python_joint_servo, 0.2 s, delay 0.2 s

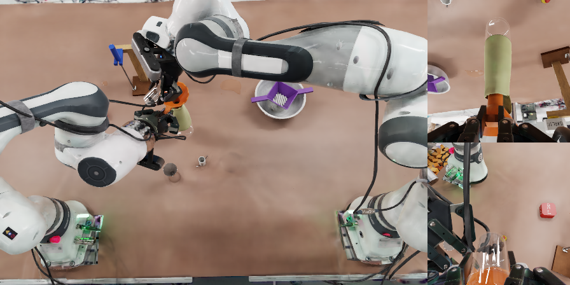R joints 47 26 13 -82 24 123 -71, 320 170 338, -24 44 -87, 88 48 0, 46. L joints -38 -30 -22 -161 59 160 87, 283 148 291, 67 -25 -70, 34 94 -1, 16. Camera -82 9 1055, 33 0 -94, -1 -100 -1
right.servo_j([0.821, 0.455, 0.232, -1.438, 0.419, 2.139, -1.236])
right.gripper.move(0.046)
left.servo_j([-0.668, -0.531, -0.383, -2.803, 1.023, 2.791, 1.526])
left.gripper.move(0.016)

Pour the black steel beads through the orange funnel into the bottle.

right.servo_j([0.779, 0.434, 0.259, -1.501, 0.519, 2.188, -1.323])
right.gripper.move(0.007)
left.gripper.move(0.000)
